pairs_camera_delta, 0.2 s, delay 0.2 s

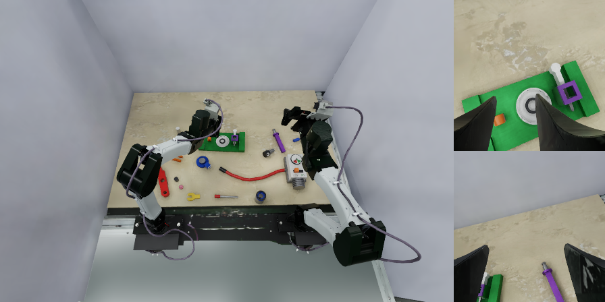R 274 -151 831, 1 -87 49, 96 14 24, 88. L -53 -121 1019, 38 -49 79, 91 35 -22, 44. Camera 966, -1 -48 -88

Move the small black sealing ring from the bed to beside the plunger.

R: position x=+0 y=+0 z=+0 | L: position x=+29 y=+32 z=+26 rotation rx=+1.1 ry=+2.9 rz=+7.1 grip=+1
